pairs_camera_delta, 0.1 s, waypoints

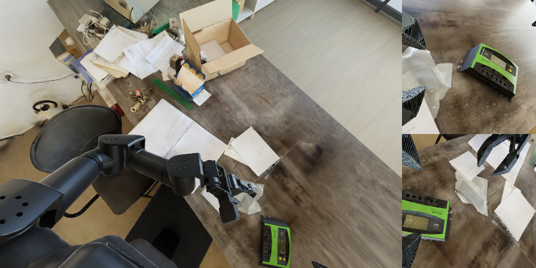R 323 425 535, -34 -28 90, 93 3 36, 89. L 182 263 655, 60 54 59, -79 51 34, 57. Camera 813, 0 -31 -95

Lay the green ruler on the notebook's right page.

R: position x=+0 y=+0 z=+0 rotation rx=-0.1 ry=+0.0 rz=+0.0 grip=-1 | L: position x=-10 y=-19 z=+6 rotation rx=+0.2 ry=-0.4 rz=-0.4 grip=-1
